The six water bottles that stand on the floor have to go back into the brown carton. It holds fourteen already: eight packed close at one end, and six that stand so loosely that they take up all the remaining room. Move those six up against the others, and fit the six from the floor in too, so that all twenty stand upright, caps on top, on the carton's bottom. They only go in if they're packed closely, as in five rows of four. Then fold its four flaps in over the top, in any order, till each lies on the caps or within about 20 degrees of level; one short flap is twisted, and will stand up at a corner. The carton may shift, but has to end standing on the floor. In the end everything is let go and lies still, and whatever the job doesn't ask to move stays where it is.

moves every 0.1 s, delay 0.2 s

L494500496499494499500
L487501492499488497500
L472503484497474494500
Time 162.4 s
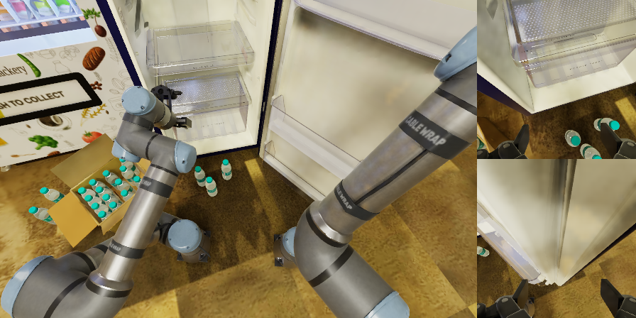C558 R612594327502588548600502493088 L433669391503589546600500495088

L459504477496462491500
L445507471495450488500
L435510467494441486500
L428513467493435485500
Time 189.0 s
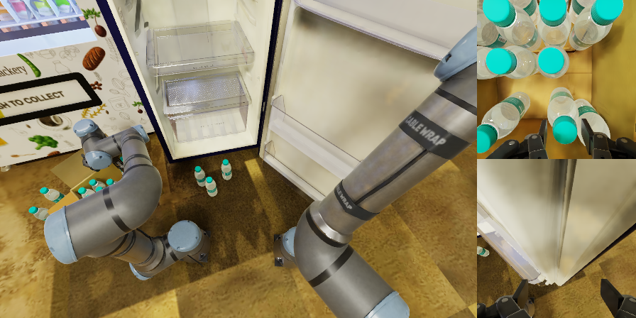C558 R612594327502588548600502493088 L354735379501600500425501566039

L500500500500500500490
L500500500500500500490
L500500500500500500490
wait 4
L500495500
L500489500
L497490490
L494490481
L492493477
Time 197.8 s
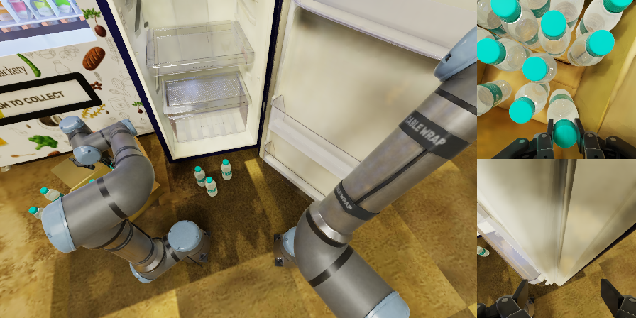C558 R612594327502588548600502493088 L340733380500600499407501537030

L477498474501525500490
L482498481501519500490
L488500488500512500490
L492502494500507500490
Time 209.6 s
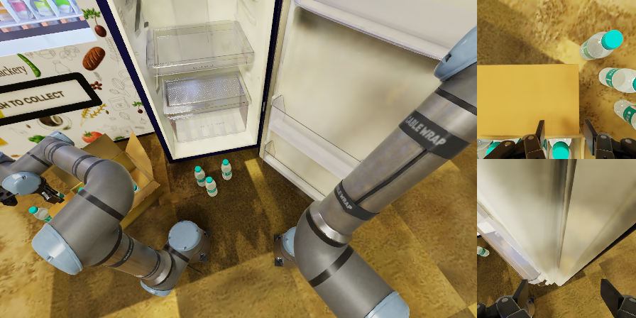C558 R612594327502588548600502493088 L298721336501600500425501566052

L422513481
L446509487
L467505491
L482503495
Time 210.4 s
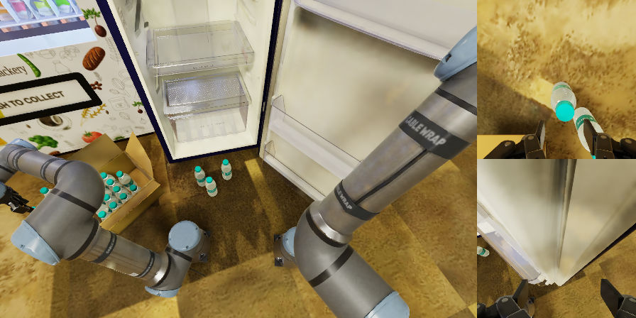C558 R612594327502588548600502493088 L269726329501600500425500566052

hold
hold
hold
hold
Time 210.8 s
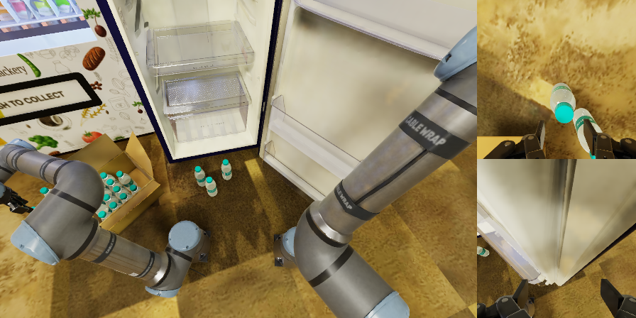C558 R612594327502588548600502493088 L268726329501600500425501566052

L498503499
L496506498
L496514498
L496520499
L497525500
L498528500
L499525500
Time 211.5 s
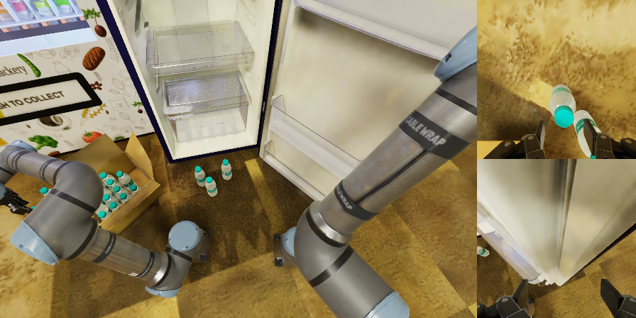C558 R612594327502588548600502493088 L267729329501600500425501566052

L499522500
L500515500
L500510500
L500506500500500501468
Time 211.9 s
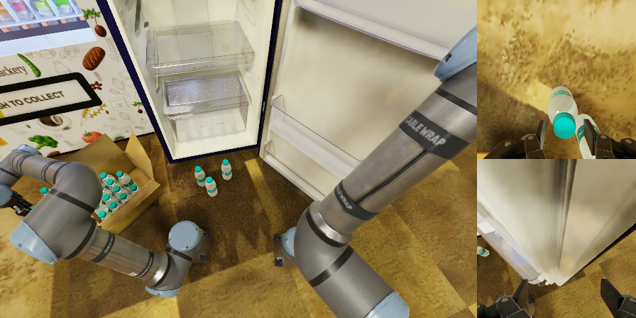C558 R612594327502588548600502493088 L267735329501600500425501566052

L500503500500500501468
L499502500500500501468
hold
L500499501500500500484
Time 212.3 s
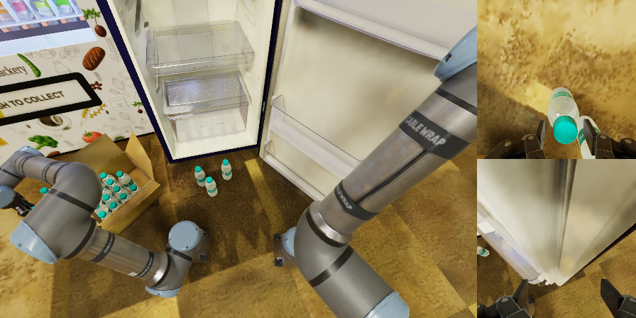C558 R612594327502588548600502493088 L267737328501600500425501566044

L500499501500500500490
L500499500500500500490
L500499500500500500490
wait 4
L501485501
L502471501
L506446504
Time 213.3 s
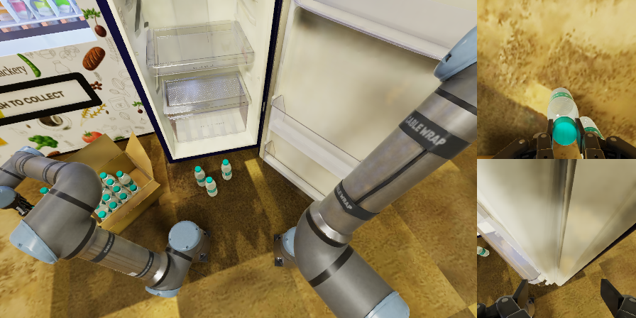C558 R612594327502588548600502493088 L267737328500600500425500566030

L511427507
L517411512
L523401515
L530397519
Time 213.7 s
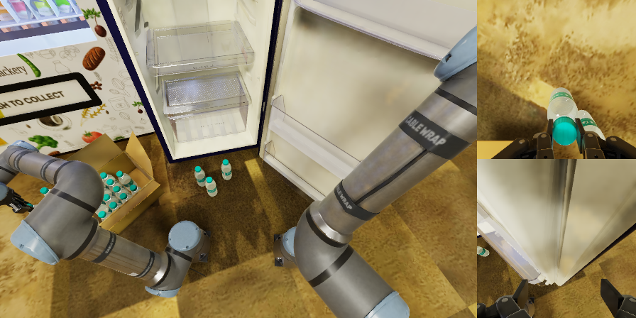C558 R612594327502588548600502493088 L268726329500600500425500566030

L535396522
L544400528
L551404532
L561416540
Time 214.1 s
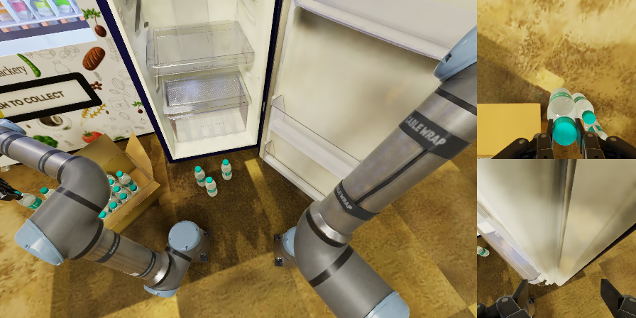C558 R612594327502588548600502493088 L274702334500600500425500566030

L570427545
L579448552
L586465556
L590488558
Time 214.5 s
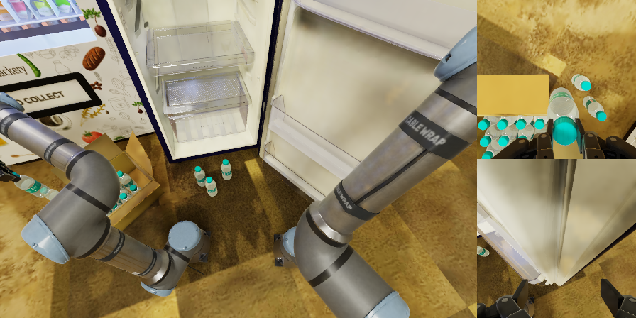C558 R612594327502588548600502493088 L288681344500600500425500566030

L592506559
L591522559
L590533559
L586540556
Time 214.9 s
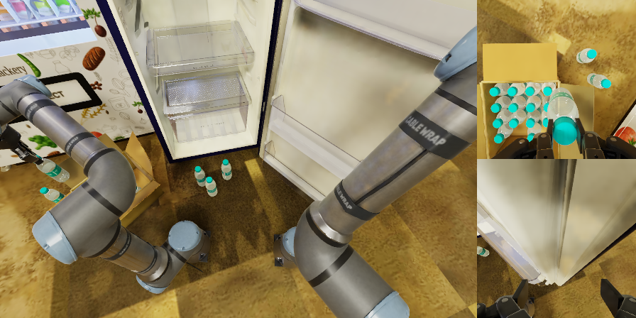C558 R612594327502588548600502493088 L309675358500600500425500566030

L582543553
L570538545
L559531538
L540521526
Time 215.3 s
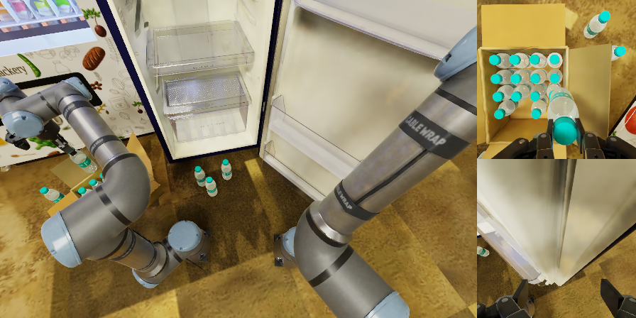C558 R612594327502588548600502493088 L329684373500600500425500566030

L525513517
L513508509
L506504505
L502502502
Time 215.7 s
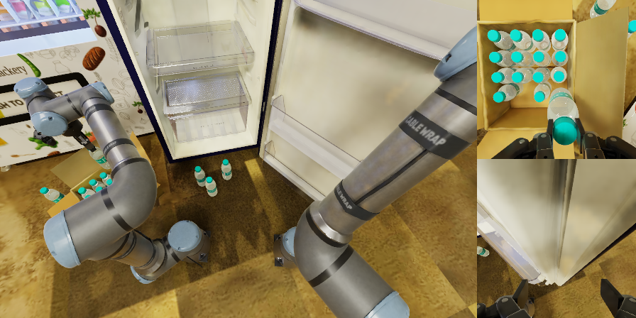C558 R612594327502588548600502493088 L340690380500600500425500566030

hold
L498500499
L497499498
L498499498
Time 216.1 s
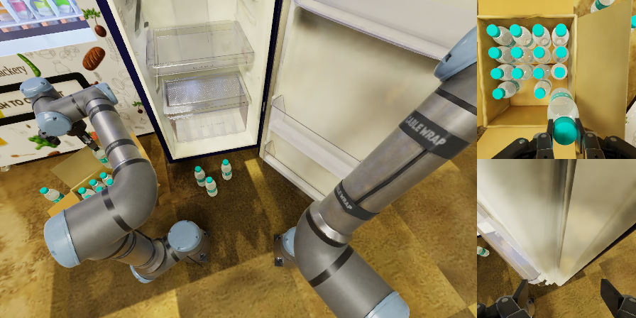C558 R612594327502588548600502493088 L342691381500600500425500566030

L498499498
L499499499
hold
hold
hold
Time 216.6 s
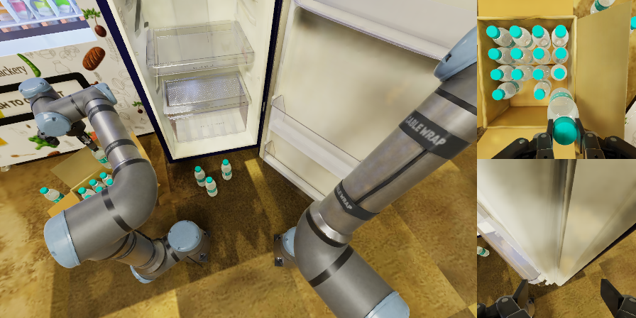C558 R612594327502588548600502493088 L341690381500600500425500566030

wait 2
L500510500
L499520500
L499535500
L499547500
L499555500
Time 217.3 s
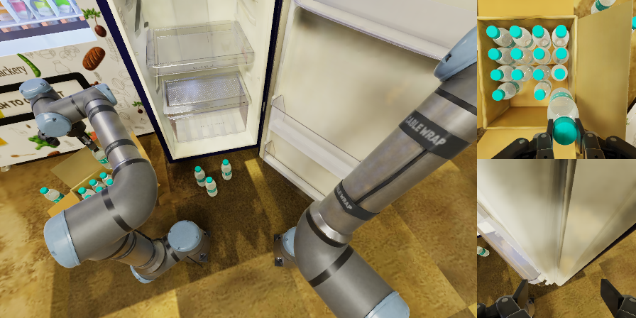C558 R612594327502588548600502493088 L341693381500600500425500566030

L500560499
L500562499
L500563499
L499562499
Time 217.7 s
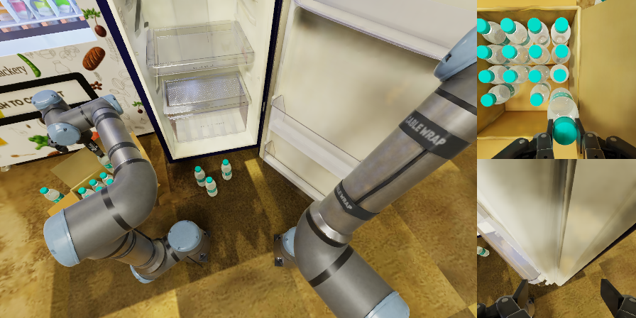C558 R612594327502588548600502493088 L341704381500600500425500566030

L499560499
L499554499
L499548499
L500540499
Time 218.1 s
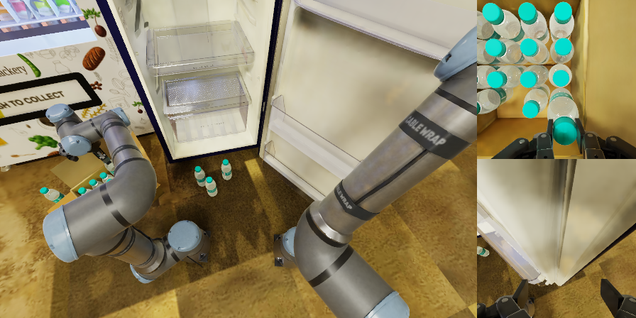C558 R612594327502588548600502493088 L341719381500600500425500566030

L500534499
L500529499
L500525499
L500518500
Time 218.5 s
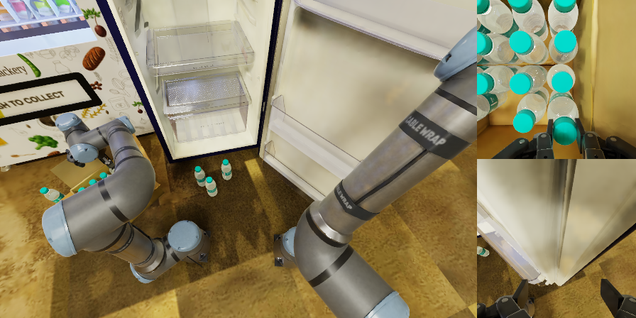C558 R612594327502588548600502493088 L341729380500600500425500566030

L500512500
L499507500
L499504500
L500502500
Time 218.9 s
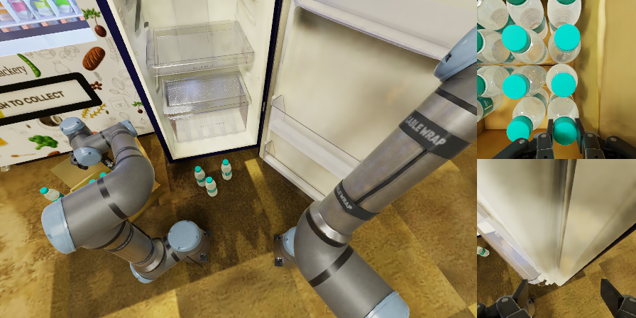C558 R612594327502588548600502493088 L341734380500600500425500566030

hold
hold
hold
hold
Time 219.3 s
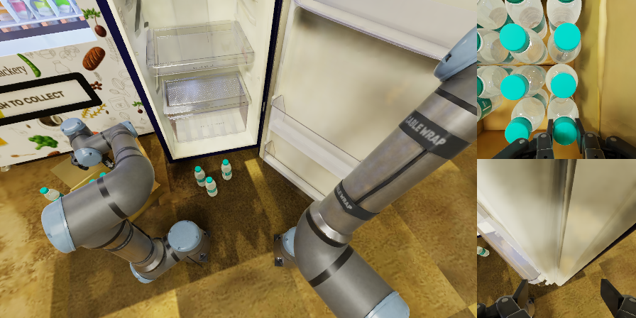C558 R612594327502588548600502493088 L341735380500600500425500566030

hold
L500499500500501500514
L500499500500501500505
L500499500500500500505
L500499500500500500505
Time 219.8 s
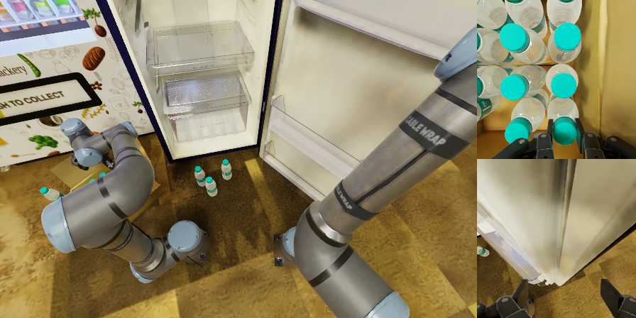C558 R612594327502588548600502493088 L341735380500600500425500566030

hold
hold
hold
hold
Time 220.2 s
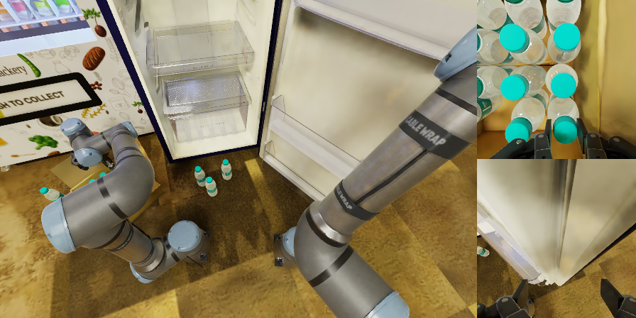C558 R612594327502588548600502493088 L341735380500600500425500566035

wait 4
L500486500
L500472500
L494448498500500500517
L489429496500500500517
L471420489500500500517
L455416483500500500517
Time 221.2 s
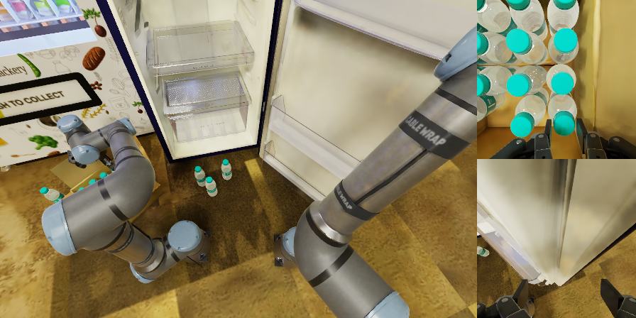C558 R612594327502588548600502493088 L341729380500600500425500566035

L437422476
L424428471
L413441467
L406451464
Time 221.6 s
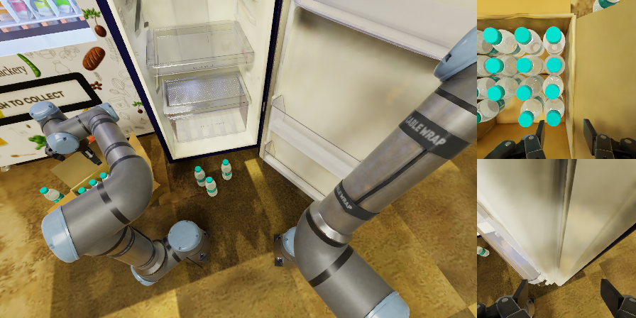C558 R612594327502588548600502493088 L329707376500600500425500566052

L401467462
L397480460
L396500460
L397516461
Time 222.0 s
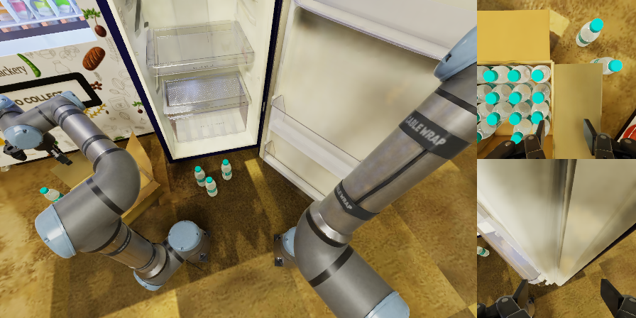C558 R612594327502588548600502493088 L310696368500600500425500566052

L404538463
L410555466
L427571472
L442581479
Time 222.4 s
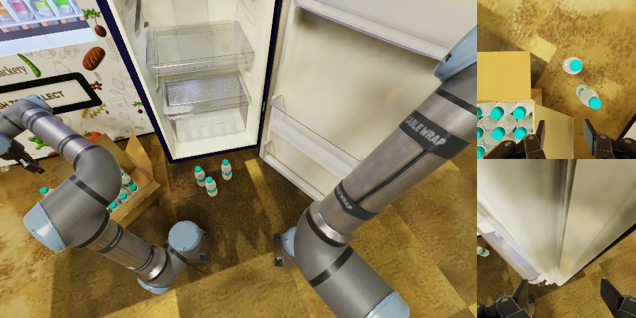C558 R612594327502588548600502493088 L285699359500600500425500566052

L462577486
L477570491
L488551495
L494533497
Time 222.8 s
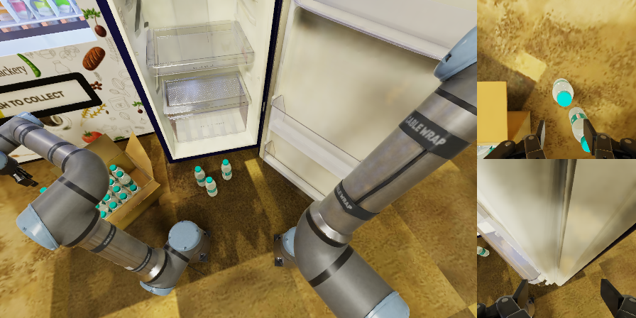C558 R612594327502588548600502493088 L270718353500600500425500566052

L497519499
L499510499
L499506500
L500503500
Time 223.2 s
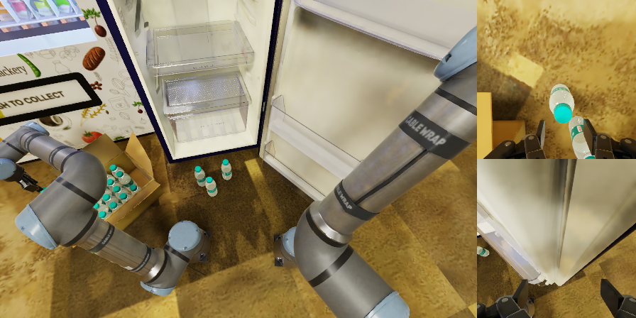C558 R612594327502588548600502493088 L268725352500600500425500566052

hold
hold
hold
hold
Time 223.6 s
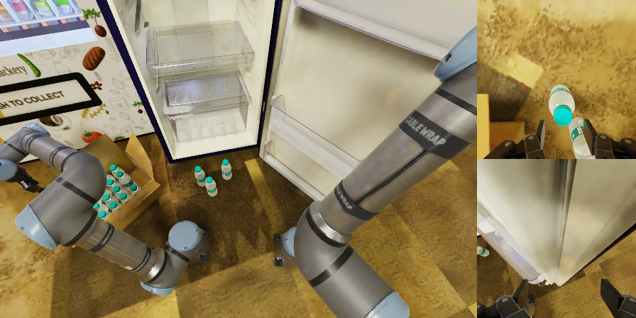C558 R612594327502588548600502493088 L268727352500600500425500566052

hold
L500509500
L499520500
L499526500
L499531500
L500527500
L500523500
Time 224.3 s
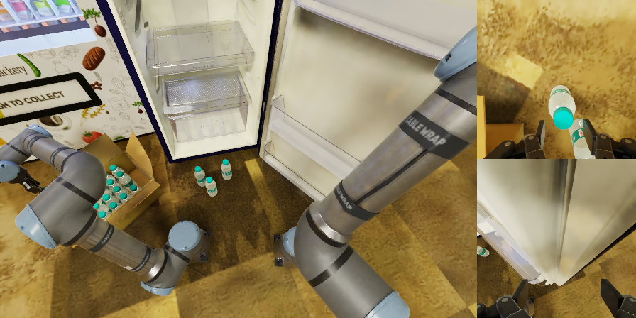C558 R612594327502588548600502493088 L268730352500600500425500566052

L500516499
L500510500
L500506500500500500468
L500503500500500500468
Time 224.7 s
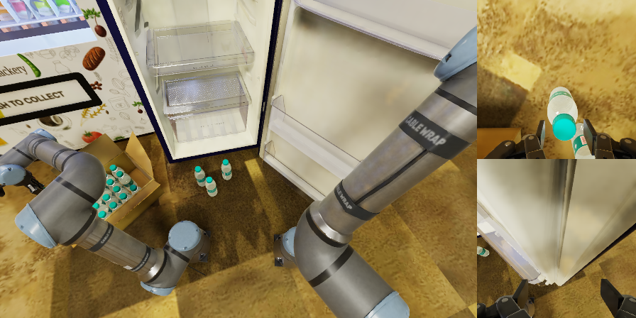C558 R612594327502588548600502493088 L268735352500600500425500566052

L500502500500500500468
hold
L500501500500500500484
L500501500500500500490
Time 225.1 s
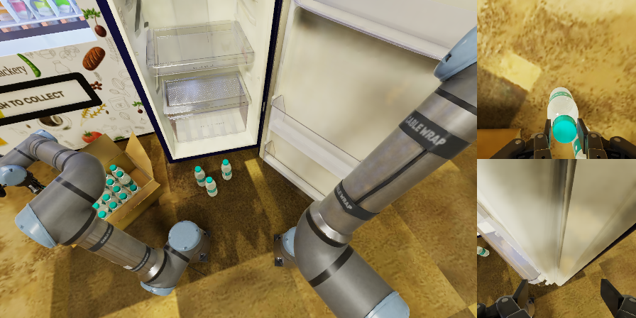C558 R612594327502588548600502493088 L268736352500600500425500566033

L500501499500500500490
L500501499500500499490
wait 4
L501485500
L501469500
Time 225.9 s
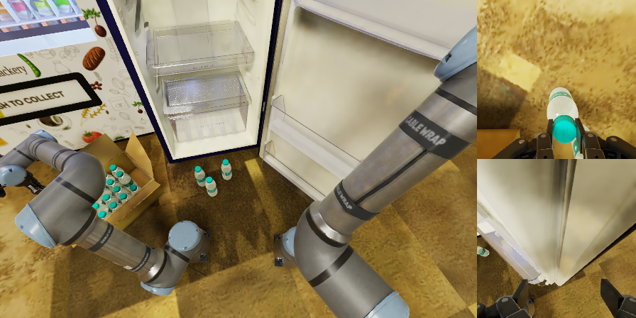C558 R612594327502588548600502493088 L268736352500600500425500566031

L501440500
L500414500
L503394500
L505383500
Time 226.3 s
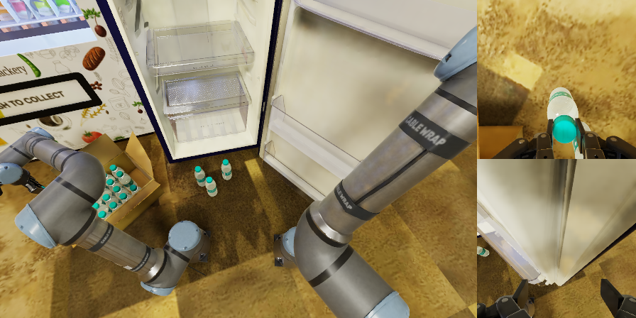C558 R612594327502588548600502493088 L268731352501600499425501566031

L512378500
L518375501
L530377502
L540379503
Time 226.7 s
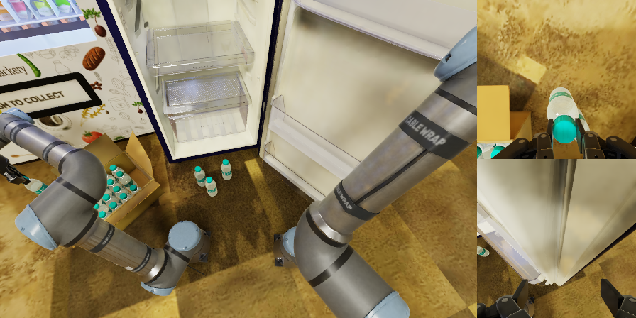C558 R612594327502588548600502493088 L269705352501600500425501566031

L559391504
L574401505
L592425507
L605446508
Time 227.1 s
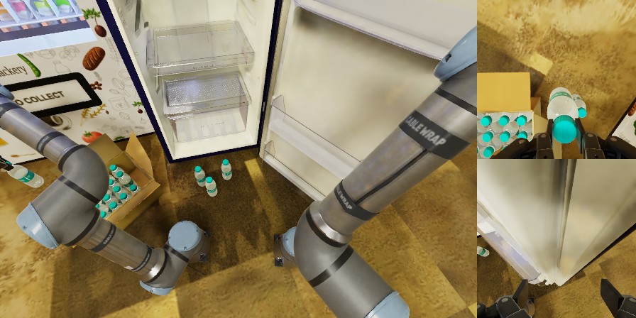C558 R612594327502588548600502493088 L277677353501600499425501566030

L614474508
L619496508
L619517509
L618532509
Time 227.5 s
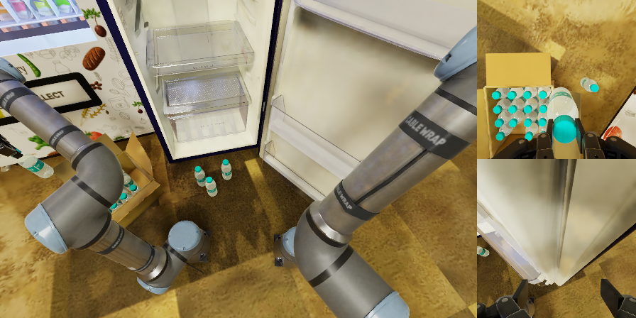C558 R612594327502588548600502493088 L301663356501600499425501566030

L615545508
L612554508
L605560507
L600563507
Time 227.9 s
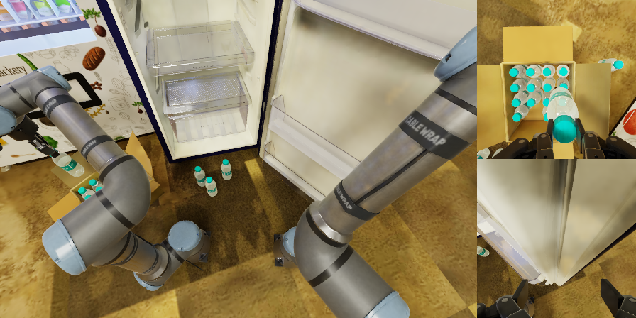C558 R612594327502588548600502493088 L329669359501600499425501566030

L584557505
L570550504
L548535502
L530522501
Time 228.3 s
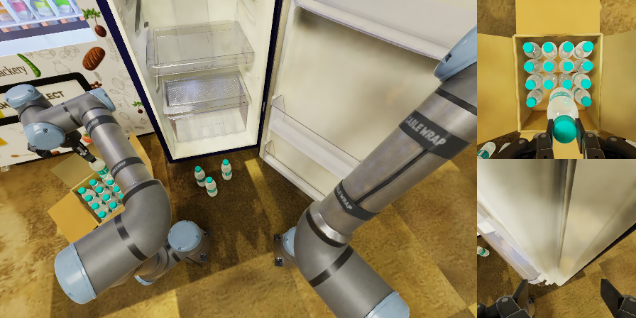C558 R612594327502588548600502493088 L353683362501600499425501566030

L516511501
L508505501
L504501501
L502500500
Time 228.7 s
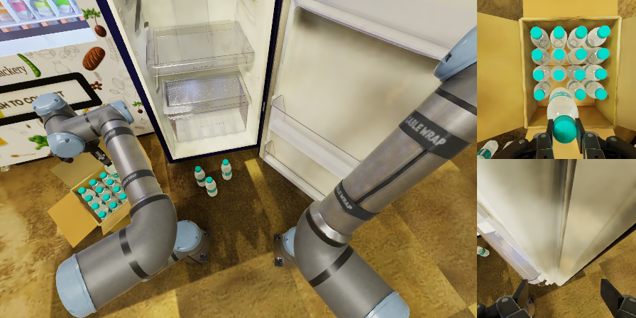C558 R612594327502588548600502493088 L362690363501600499425501566030

hold
hold
hold
hold
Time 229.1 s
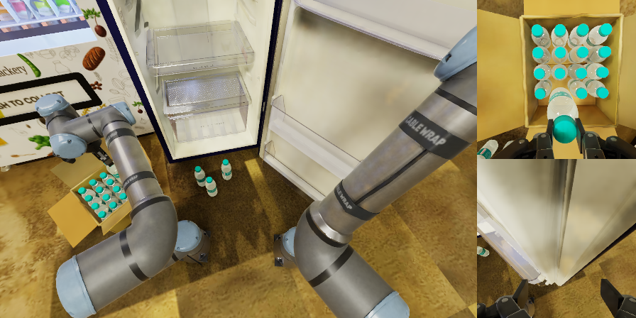C558 R612594327502588548600502493088 L362690363501600500425500566030

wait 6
L501510500
L501519500
L501534500
L500545501
L500554501
L500559500
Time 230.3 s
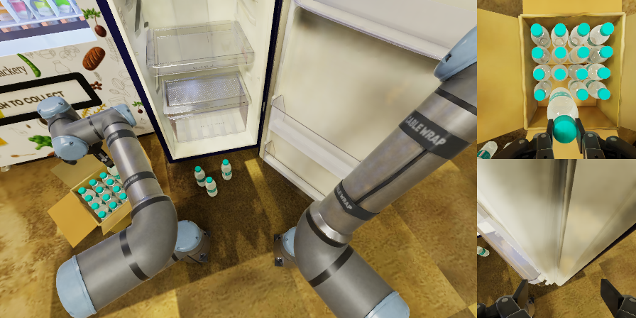C558 R612594327502588548600502493088 L362694362501600499425501566030

L500561500
L500562500
L500561499
L499559499
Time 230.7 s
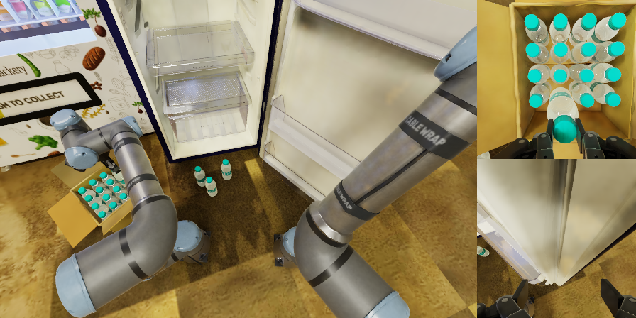C558 R612594327502588548600502493088 L362708363501600500425501566030

L499554498
L499549498
L499541499
L500534499
